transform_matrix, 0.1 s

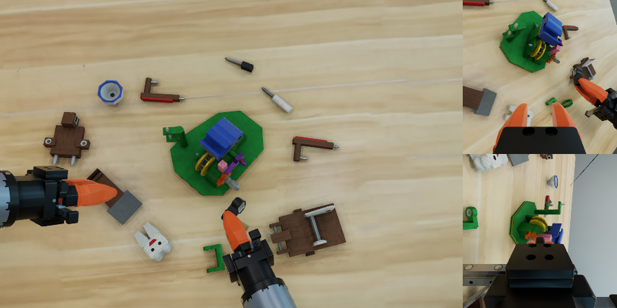R 230 -1 108, 86 30 -41, 41 6 91, 14. L 273 173 197, 18 -65 -74, -39 -74 55, 25. Camera 138 1 756, 30 -2 -95, -8 -100 0
right matrix: -0.296 0.413 0.861 0.230 0.953 0.062 0.298 -0.001 0.069 0.909 -0.412 0.108; gripper: 0.014
left matrix: 0.901 -0.393 0.182 0.273 -0.192 -0.738 -0.647 0.173 0.388 0.548 -0.741 0.197; gripper: 0.025

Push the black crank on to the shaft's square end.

right matrix: -0.270 0.431 0.861 0.235 0.951 -0.019 0.307 -0.007 0.148 0.902 -0.405 0.100; gripper: 0.000
left matrix: 0.901 -0.393 0.182 0.273 -0.192 -0.738 -0.647 0.173 0.389 0.548 -0.741 0.197; gripper: 0.026
